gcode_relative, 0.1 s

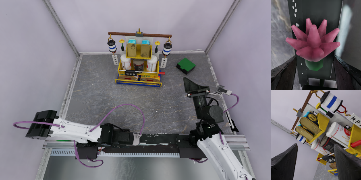R 255 -227 300, 95 12 30, 32 -45 -83, 50. L 13 142 26, 13 -24 -96, -99 -1 -13, 50. Camera -108 16 857, 49 3 -87, 1 -100 -3

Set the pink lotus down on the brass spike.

T1 G91 G1 X0.0 Y0.0 Z0.0 A0.0 B0.0 C0.0 S51.4
T2 G91 G1 X0.0 Y0.0 Z0.0 A0.0 B0.0 C0.0 S48.6
